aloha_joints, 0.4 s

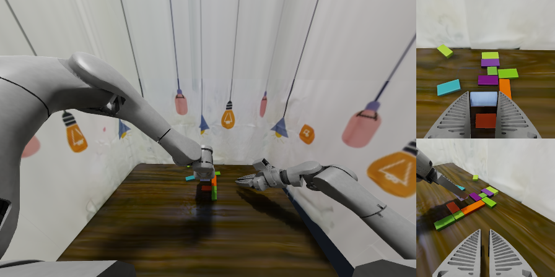R joints -79 -49 3 -128 29 -54 35, 363 -149 69, 51 57 -64, 75 -66 0, 15. L joints -43 18 140 -122 -157 -27 50, 406 40 60, 57 0 -82, 0 -100 0, 56. Base. Camera -122 25 585, 89 0 -45, 0 -100 0
[-0.759, 0.310, 2.441, -2.128, -2.737, -0.474, 0.869, 0.47, -1.370, -0.857, 0.053, -2.238, 0.514, -0.946, 0.615, 0.12, 0.000, 0.000, 0.000]

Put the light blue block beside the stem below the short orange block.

[-0.787, 0.291, 2.469, -2.208, -2.756, -0.554, 0.867, 0.41, -1.370, -0.857, 0.053, -2.238, 0.514, -0.946, 0.615, 0.14, 0.000, 0.000, 0.000]
